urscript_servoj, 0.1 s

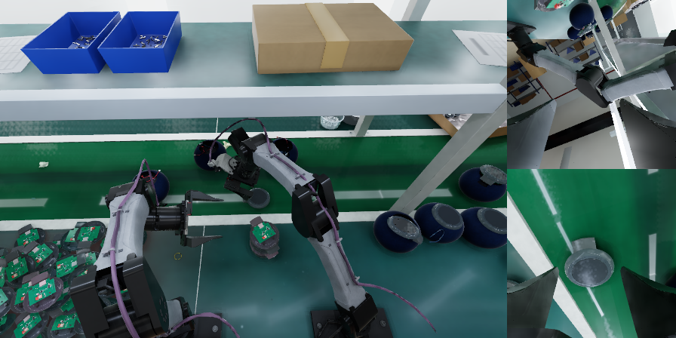R joints 32 140 131 -66 -9 -41, 429 47 63, 12 27 -95, 96 -28 5, 86. L joints 18 80 60 -85 66 -44, 213 126 242, 19 -90 -40, 89 -2 46, 86. Camera -83 44 799, 63 -2 -77, -3 -100 0
servoj([0.5590, 2.4420, 2.2857, -1.1551, -0.1640, -0.7135]) # right
rq_move(4) # right
servoj([0.3167, 1.3942, 1.0546, -1.4890, 1.1517, -0.7646]) # left
rq_move(3) # left

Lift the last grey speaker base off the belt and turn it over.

servoj([0.5657, 2.5114, 2.3921, -1.2147, -0.1878, -0.8007]) # right
rq_move(1) # right
rq_move(1) # left
